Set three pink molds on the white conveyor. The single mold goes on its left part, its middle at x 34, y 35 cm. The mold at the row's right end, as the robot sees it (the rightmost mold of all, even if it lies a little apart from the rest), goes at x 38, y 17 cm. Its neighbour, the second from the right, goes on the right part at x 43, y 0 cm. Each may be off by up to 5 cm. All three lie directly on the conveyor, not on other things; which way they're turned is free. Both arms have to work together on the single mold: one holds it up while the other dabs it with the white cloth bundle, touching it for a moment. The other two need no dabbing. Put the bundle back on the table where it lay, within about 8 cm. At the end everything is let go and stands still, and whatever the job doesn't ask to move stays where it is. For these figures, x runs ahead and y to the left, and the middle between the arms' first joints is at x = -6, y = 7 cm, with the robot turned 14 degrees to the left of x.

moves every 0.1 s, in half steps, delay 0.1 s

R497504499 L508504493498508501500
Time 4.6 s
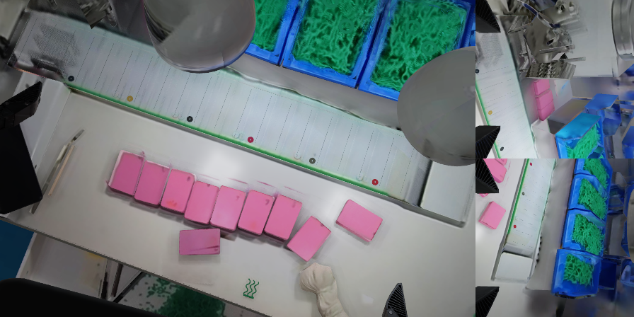C577 R567698258505557582600499495108e520655133 L423700333548558565581498441109e387688218

R493506498498498501500 L515510483495518504500
R490512497494496502500e537470485 L520518475494528507500
R488514498494496500500e548460481 L529522469492534507500
R488518492491494499500 L529524465491534510500
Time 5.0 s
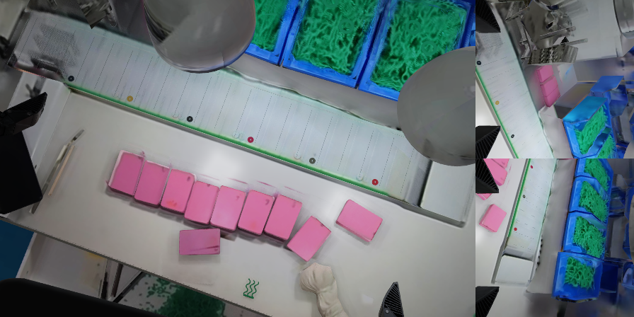C577 R566699258504557582600500496108e522653132 L426701330555560558573499432109e382686218

R484520491492494501500 L529522465493536509500
R483520494492494501500e538472494 L531524464493536509500
R479522495489494500500e545470493 L529526465494536511500
R477526492487492501494 L531524464494538511500
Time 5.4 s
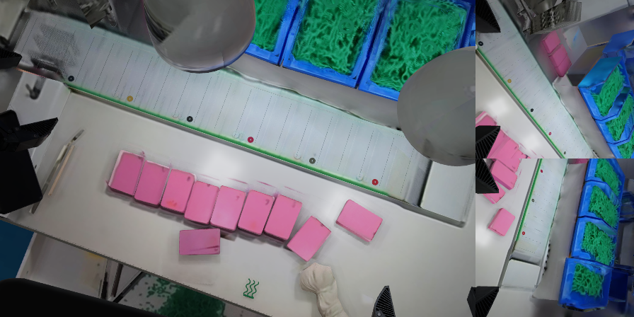C577 R564703257501563578600499500108e530648130 L433706322564568537551499414109e370680223

R474524495490492502494 L529524465494536511500
R477524496489492500493 L532524466495536510500
R476524494489492500500e540484504 L534522465495538510500
R477522496491492499500e541484505 L532522466498538512500e465466552
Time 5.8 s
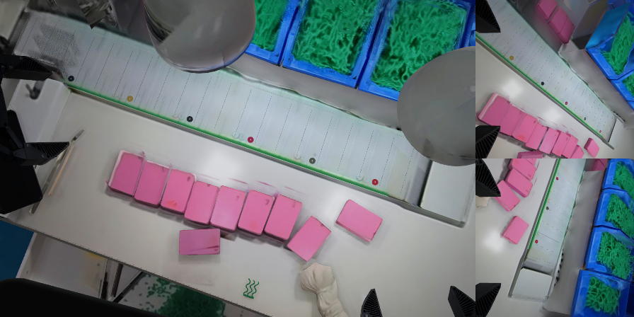C577 R559708256497569573600499505102e536645130 L439710315565574517526499404109e362674231

R476526492489492500500 L530520467498536512500
R476526494489492500500 L529522465499536513495
R476522499491492499500 L530522467501538513495
R476520499491492499495 L530522467502538510495
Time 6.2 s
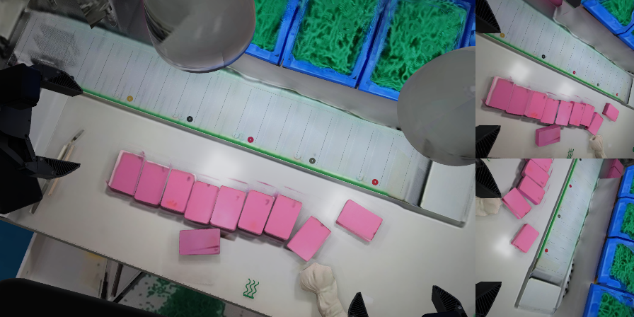C577 R555713254494574567599499510101e544644132 L446715308561579499500499400107e357668242

R475522497489492500495e543498516 L530522467502536510500
R476520499489492500494e546498519 L530520467503536512500
R477522496490492497500 L531520469503538512500
R480522497490492497500 L531520469504538511500
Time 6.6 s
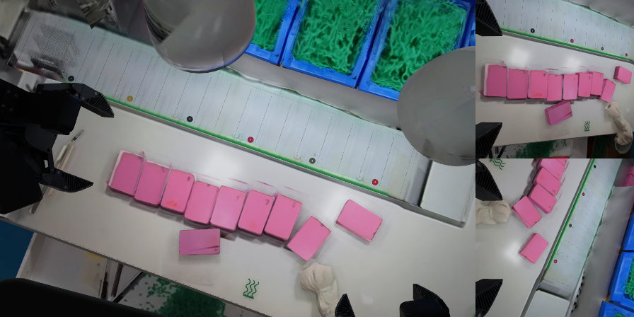C577 R551717253491579561599499515095e551645135 L452719300553584485473500404103e356665253

R475522497491492499500 L531520469504536511500
R477520501491492499500 L531518469504538511500
R477522496489492500500e541508527 L533518470506538509500
R478520500490492497494e542506531 L535520469507536508500
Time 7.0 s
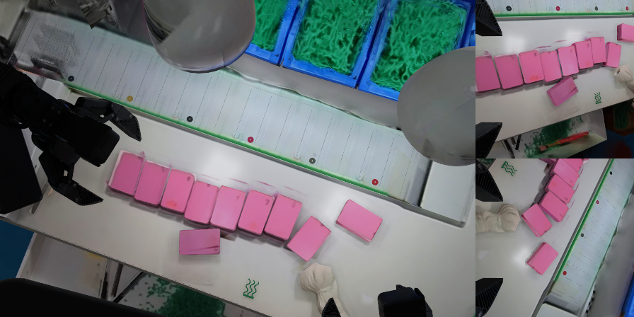C577 R546722252489583554598500520094e557647139 L458723294540588475448500414103e361666263

R481524497490492497494 L534520467507536508500
R478526498491492499494 L534520467505538507500
R480526497490492497500 L533520468507538506500
R478526498490492497500 L533522470507538506500
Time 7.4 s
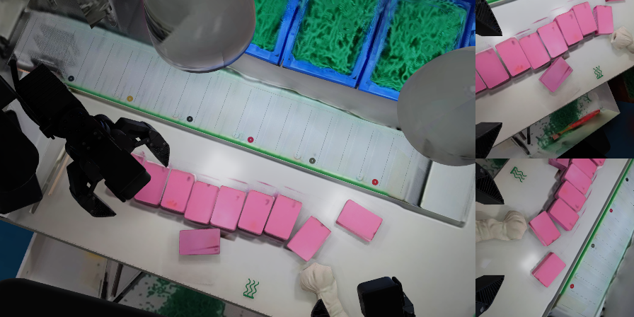C577 R543726251488587548597500525089e563649145 L463727288529591471430500429103e368669269

R477528501492492497500 L534522467506538504500
R478530500493492498500e531514540 L535522469506536504500e542504537
R478530500491492499500e532510539 L533522468506536504500e543500539
R487528501492494497495 L534524472507538502495
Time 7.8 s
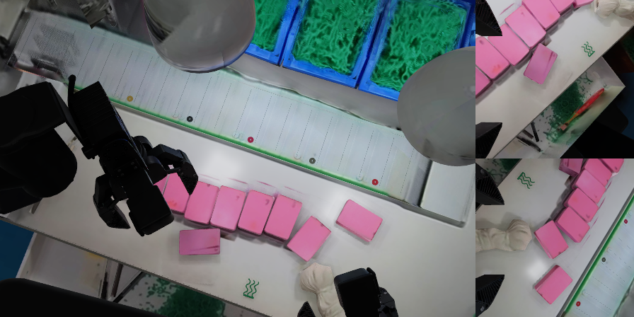C577 R538733250487590541595500530088e568654152 L471732280517594469412500453103e378673275

R488524503495496498495 L534526472505540502495
R490524502 L534528472503538503500
R493520503e518496519 L531526475503534501500e549498532
R496512501500498500500e521490515 L519518484503522501500e529488531
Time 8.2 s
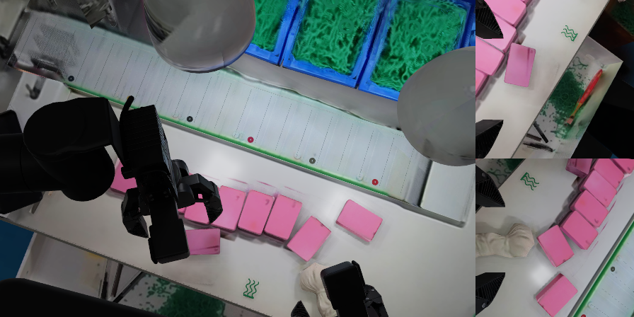C577 R536738251487592538595500532083e571657157 L478737274507595468402500479099e388674281

R499510498 L512518493503518501500
R497510499 L513520490500518500500
R497510499 L513520489500516500500
R500506500 L510516492500514500500
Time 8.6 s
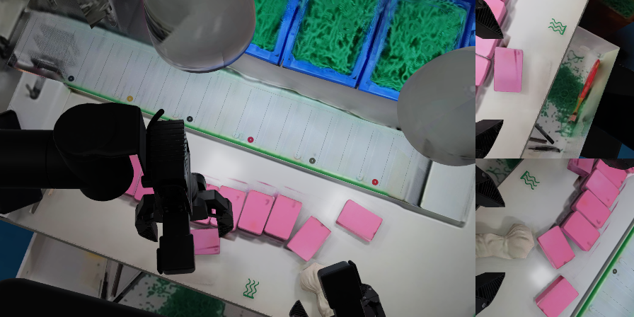C577 R535740251487592538594500533083e573656158 L481740272503595469400500492099e393673284

R500504500e511496511 L507512495500510500500e516488519
R498504501e511496513 L506512498500506500500e512484521
R500506500 L501510502503506501500
L502510499501506502500
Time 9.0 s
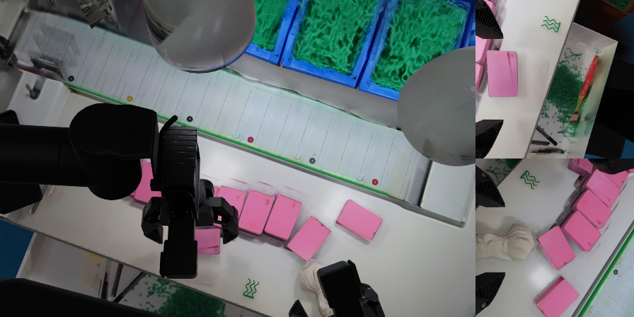C577 R535741251487592538594500533083e574655159 L482743270501595468400501499099e396672287

R500502500 L503512497500506500500
R500504500 L504512499
L502510499500504500500
L502504499e507490512
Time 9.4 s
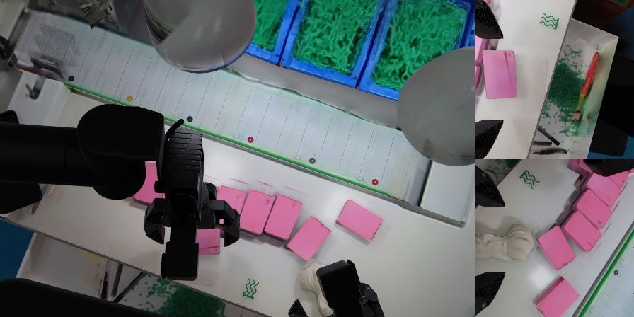C577 R535741251487592538594500533083e574655160 L483745270499595469400500503099e398672288

Le503490512
hold
hold
hold
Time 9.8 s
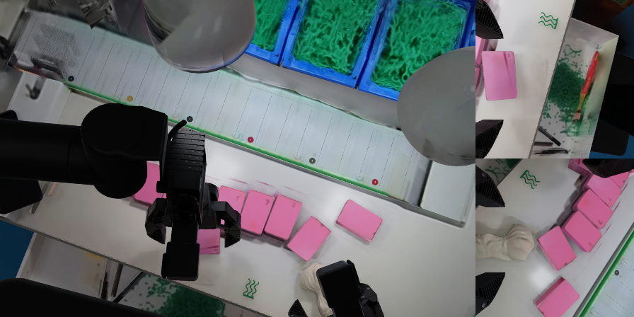C577 R535741251487592537594500533083e574655160 L483746270499595469400500504099e399671289

R503502501497500499492 L503504501500504500495
R504504500497502499492 L505510502500508500495
R503504503500502500489 L508510503500508500492
R502506499500502500493 L508510503500506500494
R500512496 L505510502
